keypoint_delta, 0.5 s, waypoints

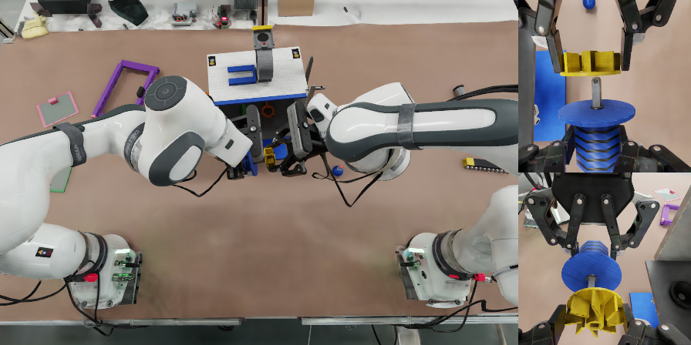R 30 664 288, -71 70 -5, -12 -6 99, 61. L -50 675 274, 25 97 3, 10 0 -99, 45. Camera 935, -1 94 35, 100 1 0

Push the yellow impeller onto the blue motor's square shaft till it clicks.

R493495497495497539504501460 L499500501496500541504500461
